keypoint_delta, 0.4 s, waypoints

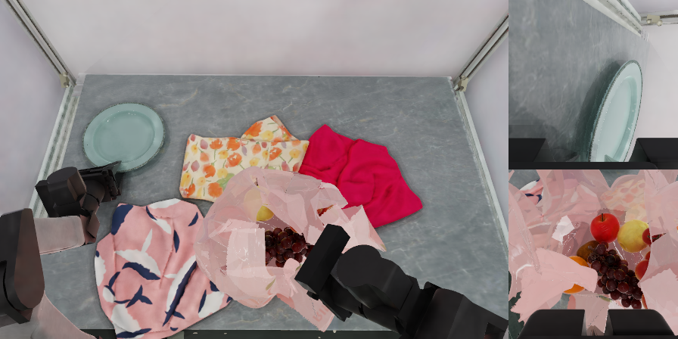R 112 625 77, -55 75 37, 56 0 83, 0. L -341 779 378, -12 56 82, -7 -83 55, 28. Camera 801, 0 90 43, 100 0 0

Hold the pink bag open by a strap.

R499501501502503498502503498 L500501499505492505506501501
